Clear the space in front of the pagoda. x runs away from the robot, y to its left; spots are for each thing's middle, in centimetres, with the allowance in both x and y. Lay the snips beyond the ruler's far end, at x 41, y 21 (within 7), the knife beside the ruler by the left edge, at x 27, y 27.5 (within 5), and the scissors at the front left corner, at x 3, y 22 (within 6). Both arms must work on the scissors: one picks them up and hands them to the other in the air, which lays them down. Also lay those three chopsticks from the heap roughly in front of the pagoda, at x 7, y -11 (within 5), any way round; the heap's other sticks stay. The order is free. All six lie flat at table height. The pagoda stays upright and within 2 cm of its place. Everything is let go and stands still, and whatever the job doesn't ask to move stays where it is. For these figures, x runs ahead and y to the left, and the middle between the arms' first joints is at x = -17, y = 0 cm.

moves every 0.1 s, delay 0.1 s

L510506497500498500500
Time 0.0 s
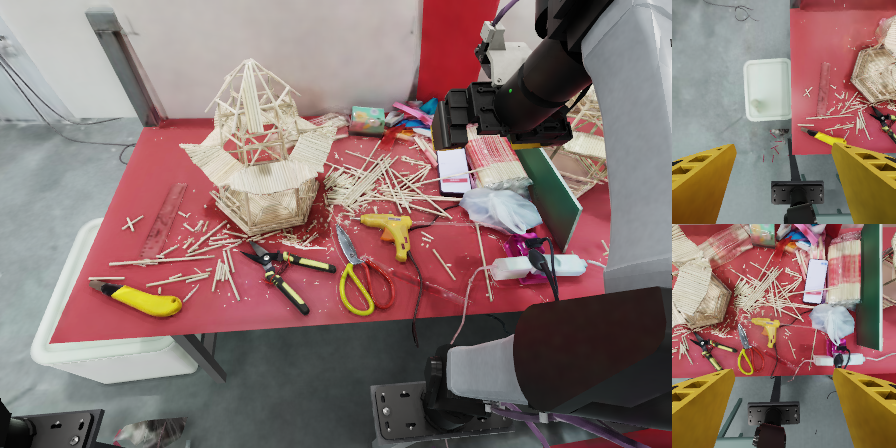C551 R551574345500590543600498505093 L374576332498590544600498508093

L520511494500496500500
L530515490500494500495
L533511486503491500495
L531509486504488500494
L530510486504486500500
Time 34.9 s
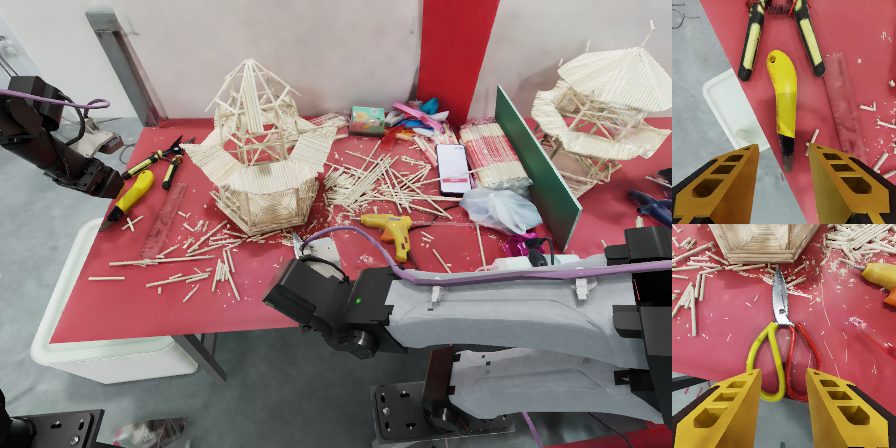C551 R496635318485578560596498527039 L386631373512594531595498468045

L502503498
L502505498
L501504499
L501504499
L501504499
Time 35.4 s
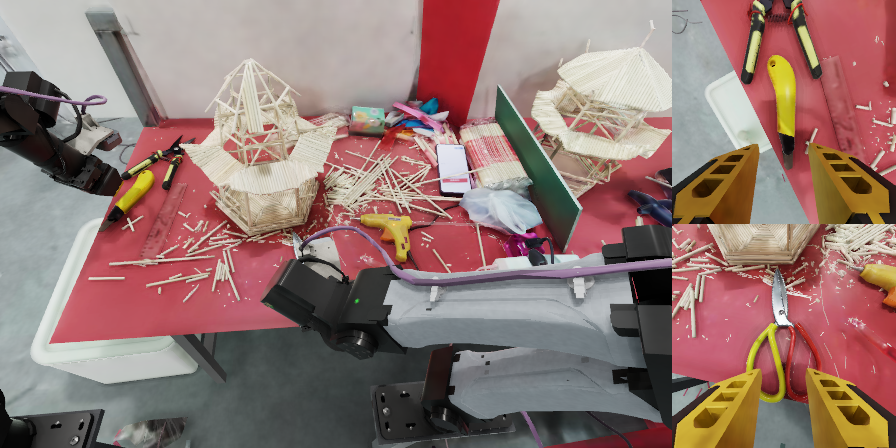C551 R496635318485578561596498526039 L387630373512594531595499467045

L501504499
L501504499
L500504499
L500504499
L500504499
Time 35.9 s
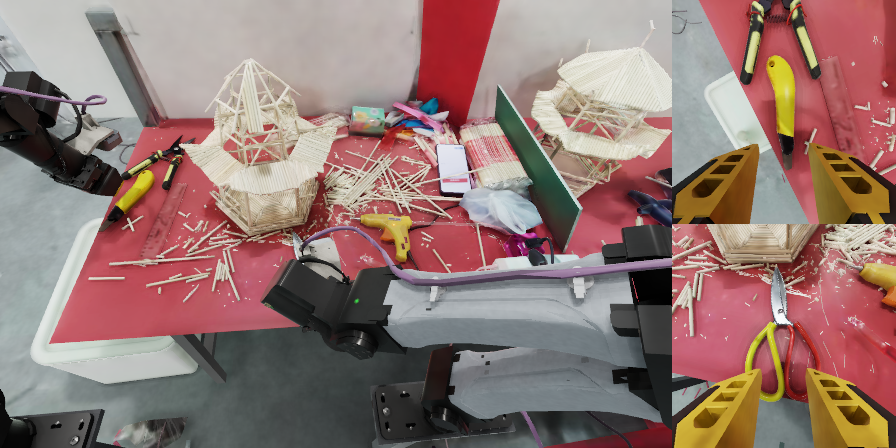C551 R497636318486578561596497526039 L387630373513594531594498467045

R498507505 L500504499
R497513509501499501500 L500504499
R496513510 L500503500
R497514509501499503500
R499517505
R501520503
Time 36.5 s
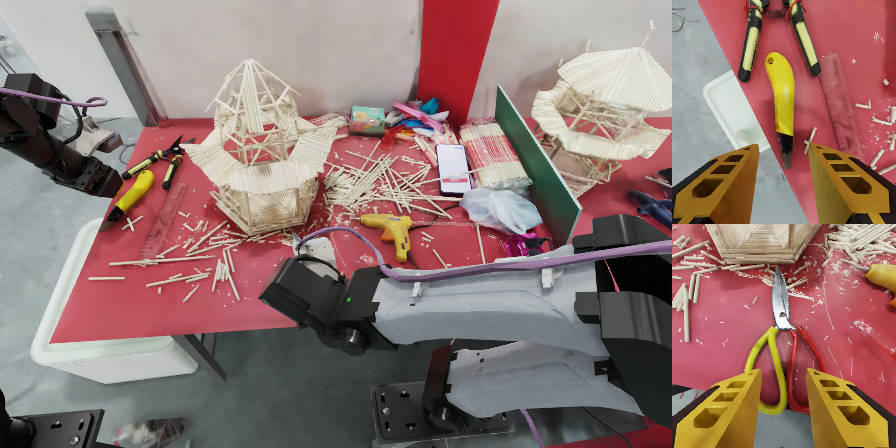C551 R495638320486577562597497526039 L387631373513594531594498467045

R501517502
R501514501
R501514500
R502516499
R503517499
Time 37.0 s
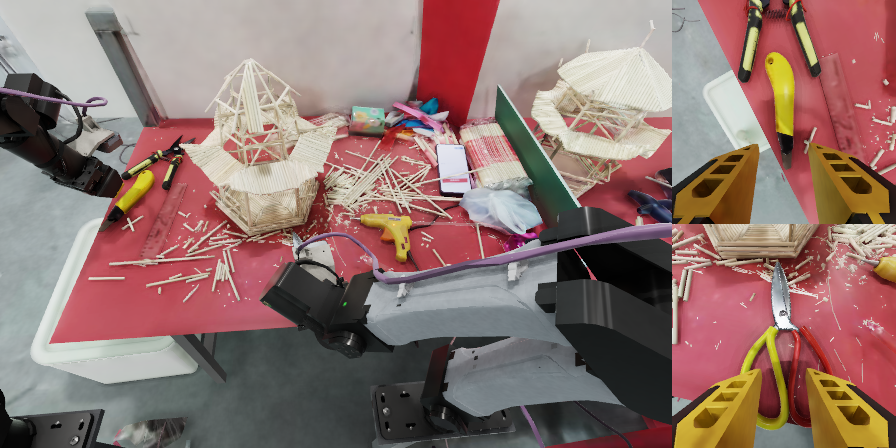C551 R495642321486577562597497526039 L387631373513594531594498467045

R503515499
R503511499
R503509499
R504508498
R505509498
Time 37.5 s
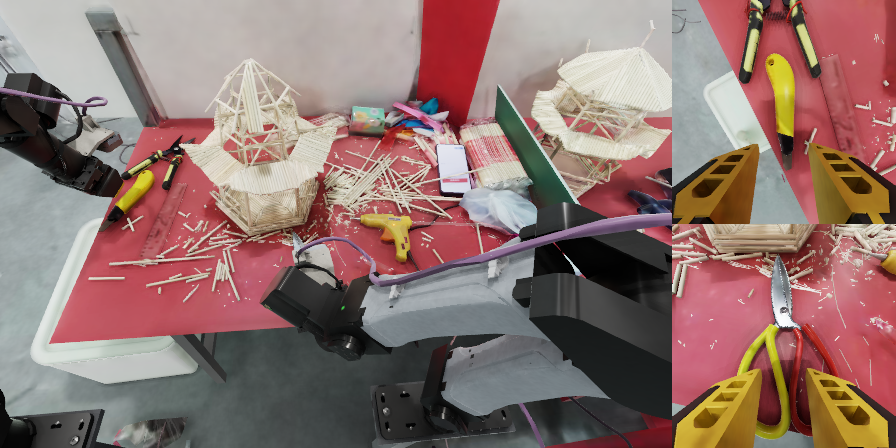C551 R494644321485577562597498526039 L387631373513594531594498467045

R505509498
R504507498
R500504498
R499502499
hold
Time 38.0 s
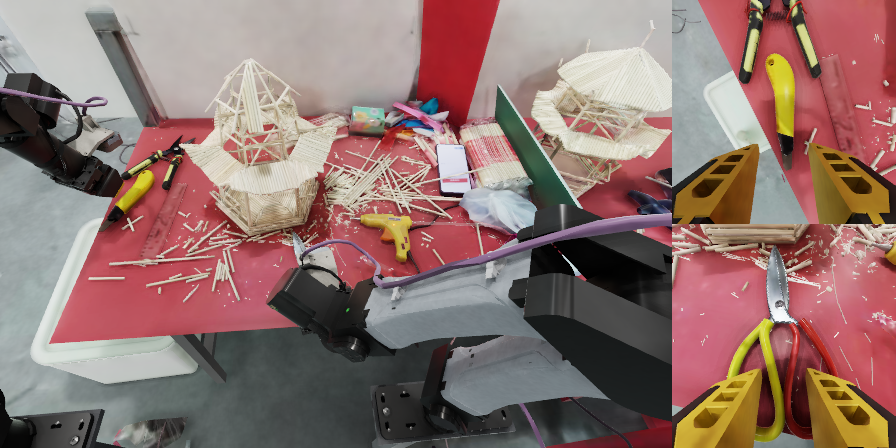C551 R496646321485578561596498527039 L387631373513594531594498467045

hold
hold
hold
hold
R501500500500500499461
R501500500500500499461
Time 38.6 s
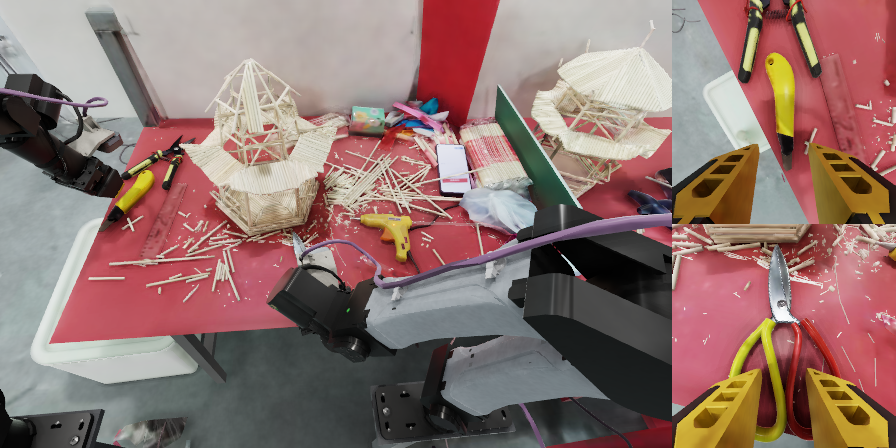C551 R495646321484578561596499527033 L387631373513594531594498467045

R501500500500500499473
R501500500500500499473
R501500500500500499473
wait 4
R501492497500494499490 L508498492501505500500
R500483495500487499490 L516497483501510499500
R500473493500480500490 L524494473502516499500
R497466491501475502490 L530483471506520499500
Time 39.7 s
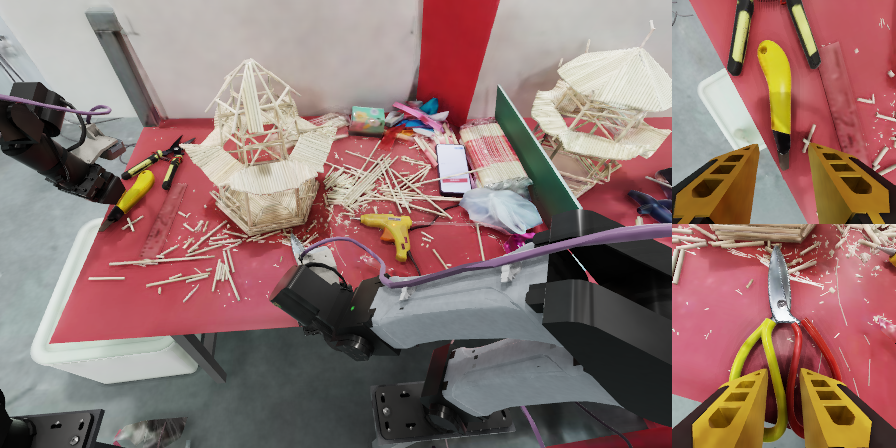C551 R496644320481578559594497533027 L388635369514595527594496465045

R496466489501472501490 L534472473510523498500
R495469486500470499490 L535468476512524497500
R486474487500469499490 L535472475511524497500
R473473489500468500490 L535477473510524497500
R462474495501467503490 L536480471509524497500
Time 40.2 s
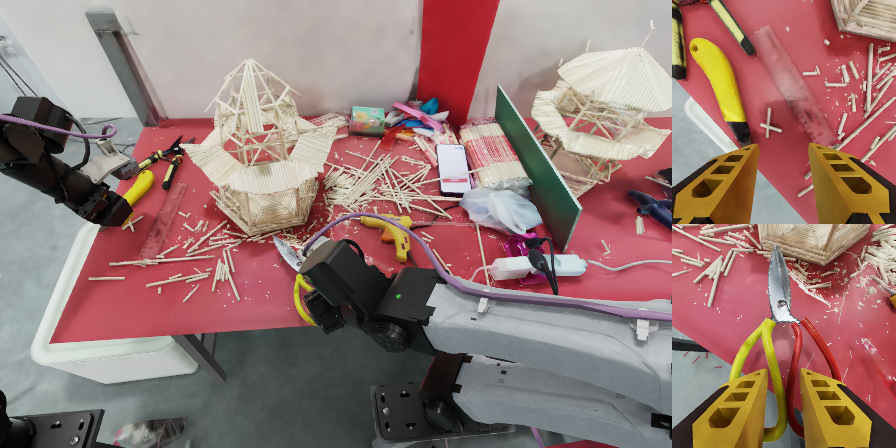C551 R497635316466581548578496563027 L401632356525594525580495441045

R458476500502467506490 L537480472509524496500
R463480503502468507490 L537479472509524496500
R464479505503467509490 L538479472508524495500
R463474508505467511490 L538480472508524495500
R462472509506466512490 L538481471508524494500
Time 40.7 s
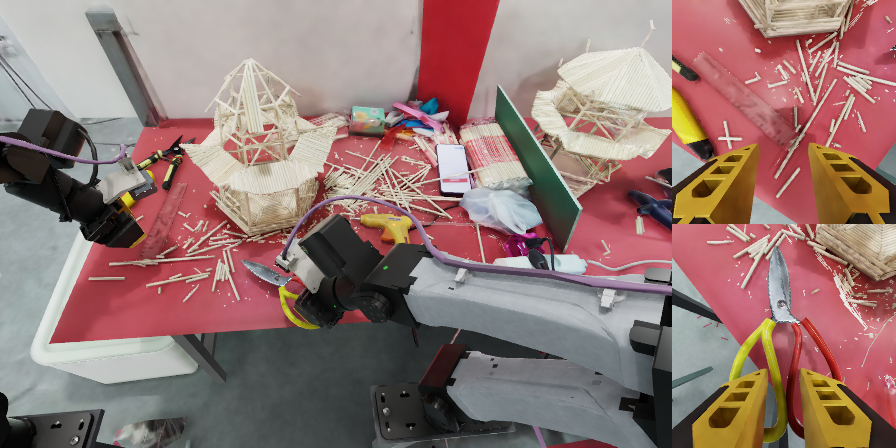C551 R492636315458585531556497583027 L414629346534591522563495423045

R462472509506465513490 L538483469507523493500
R464474509505465513490 L538483469507523491500
R467475508505467512490 L539482470508523490500
R470476505504468511490 L540482471508522489500
R476478501503476510490 L541482473508522488500
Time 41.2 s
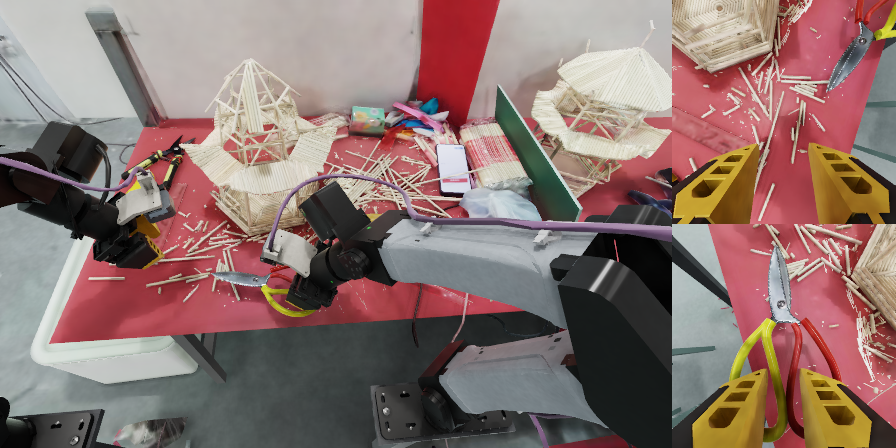C551 R486634319447583514524499597027 L428628335546588515540494409045

R481481498502484510490 L540482474507522488500
R485483496501490509490 L529483482507516490500
R487483497501494508490 L526483484506515490500
R488484499500495508490 L524483485506513491500
R488484499500496507490 L525483484506514491500
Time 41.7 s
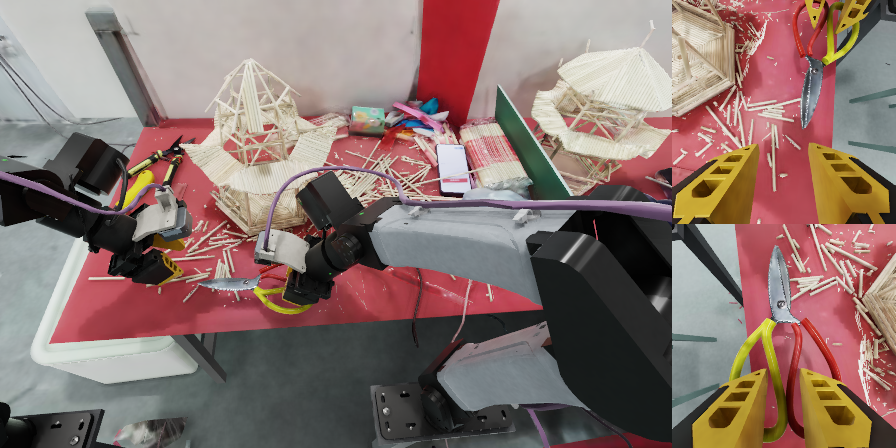C551 R484633319443582507510498599027 L440626328556582507520494402045

R488485500501497507490 L521485485505512492500
R491487501501498505490 L517486487505510492500
R494492501501499504490 L515487489504509493500
R496494502 L514487490504508494500
R498496501 L513486490504508494500
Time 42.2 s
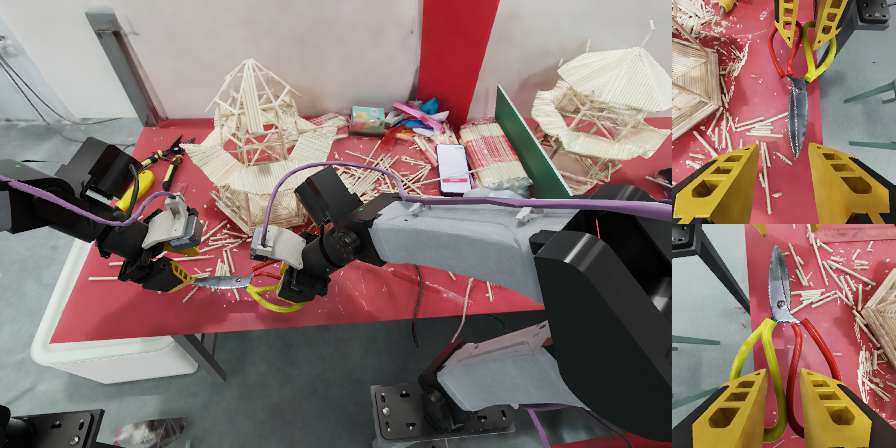C551 R481630318439579505507500600027 L447625324561579502510495401045

R498496502 L512487491504508494500
R498496502 L512487492504508494500
R499497503 L512488492503507494500
R499498503 L510489493503506495500
L507489495503505496500
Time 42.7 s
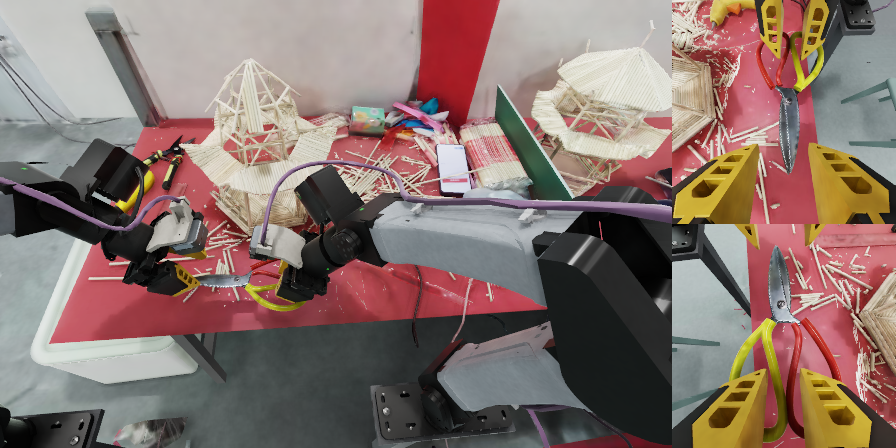C551 R481630319438578505507499600027 L450624322563577499504495400045

L505490496503504496500
L504490496503504496500
L504490496503504496500
L504491497503503497500
L503491497502503497500
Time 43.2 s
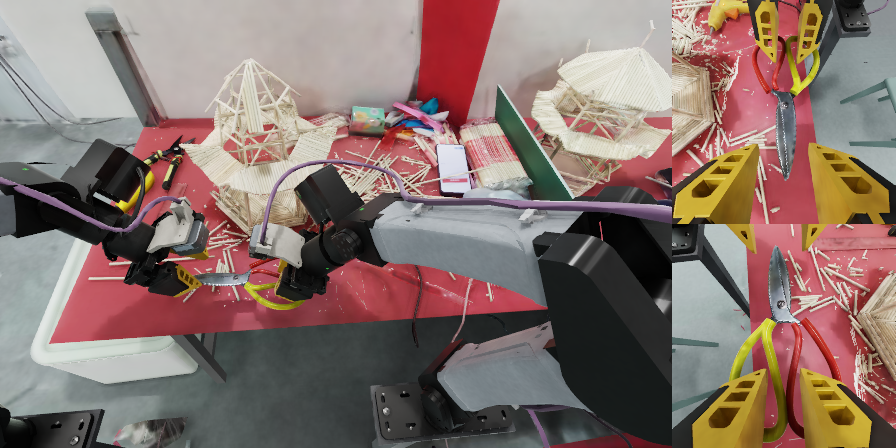C551 R480629319437578506507498600027 L451624321564576498502496400045

L503492498502502498500
L502493499
L501494499
L500497500
hold
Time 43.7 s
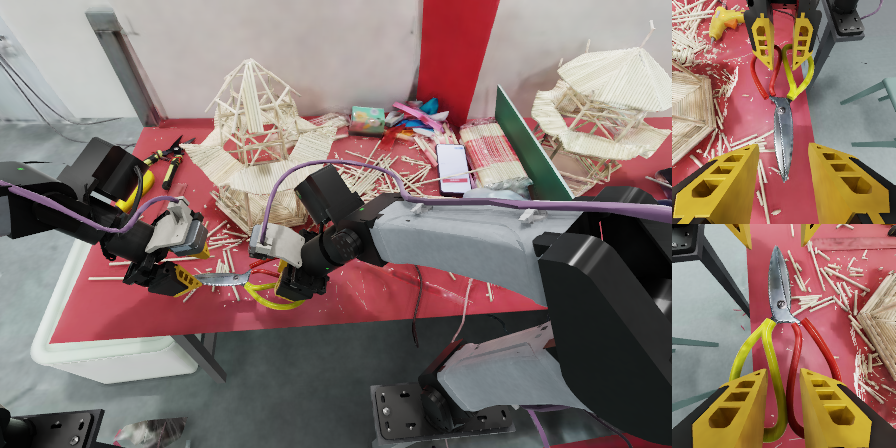C551 R480629319437578506507498600027 L452622321566575498499498400045

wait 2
L506506501
L511512501
L512513502
L509518504
L504524504497496502500
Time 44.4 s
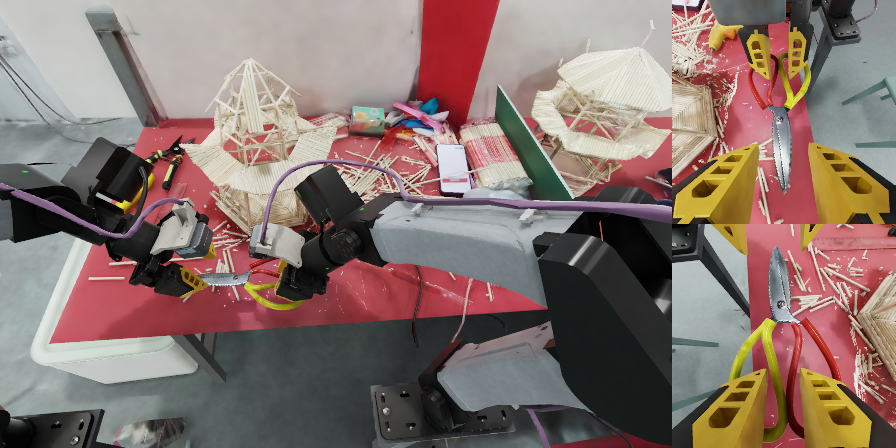C551 R480629319437578506507498600027 L455621320568574498496501400045

L502528503496496502500
L500526502496496503500
L500523503497496503500
L499522503497496503500
L498524502497496503500
